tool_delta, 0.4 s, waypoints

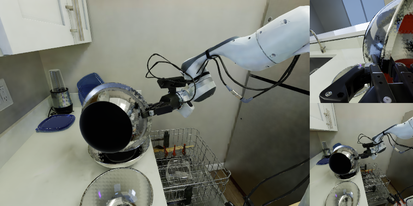R -36 261 479, -72 5 -69, -65 29 70, 20. Camera 505, 1 41 91, 100 -2 0

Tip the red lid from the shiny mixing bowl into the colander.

R507520483507514511480
